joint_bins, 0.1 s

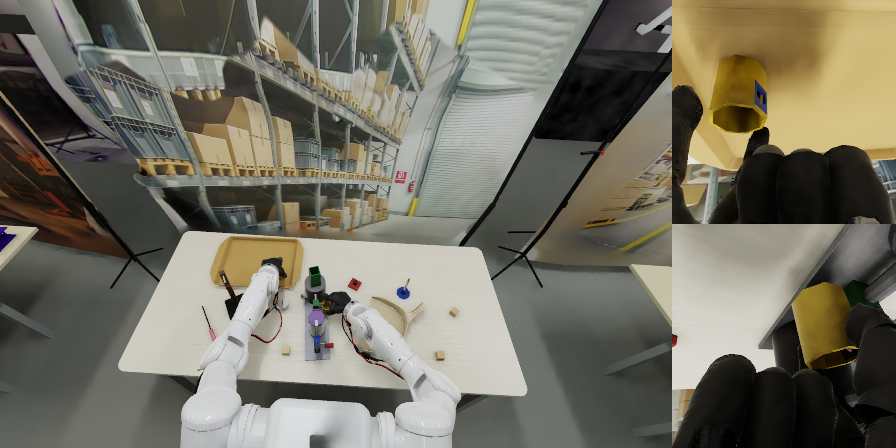R joints -61 -63 36 -80 -40 1 11, 496 5 62, -8 73 -68, -99 -10 1, 36, tips 8 -113 206, 12 -162 200, -3 -123 128, 10 -123 116, 29 -121 107. L joints 49 -71 -56 -48 57 13 -20, 662 247 54, 21 -37 -90, 85 52 -1, 52, tips -20 111 225, -13 173 207, -14 122 126, 0 125 114, 14 123 106. Camera -74 -20 1255, 66 1 -75, 5 -100 3

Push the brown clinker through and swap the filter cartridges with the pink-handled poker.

128 127 127 129 127 129 128 85 128 128 128 128 128 128 128 128 128 128 128 128 128 128 128 136 139 128 110 127 122 123 153 128 128 128 128 128 128 128 128 128 128 128 128 128 128 128
